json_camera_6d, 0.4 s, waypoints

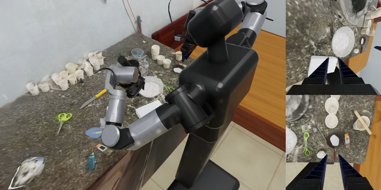R 267 -228 1268, -19 60 77, 67 -50 55, 39. L -11 -18 1085, 23 22 95, 58 -81 5, 34. Camera 904, 0 -67 -74
{"right": {"position": [0.267, -0.228, 1.268], "rotation": [-0.718, -0.623, 0.310, 0.670, -0.496, 0.553], "gripper": 0.039}, "left": {"position": [-0.011, -0.018, 1.085], "rotation": [-0.780, -0.538, 0.319, 0.580, -0.813, 0.047], "gripper": 0.034}}

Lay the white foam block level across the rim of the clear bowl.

{"right": {"position": [0.267, -0.228, 1.268], "rotation": [-0.718, -0.623, 0.310, 0.669, -0.496, 0.553], "gripper": 0.040}, "left": {"position": [0.005, 0.002, 1.084], "rotation": [-0.928, -0.319, 0.193, 0.363, -0.891, 0.272], "gripper": 0.052}}
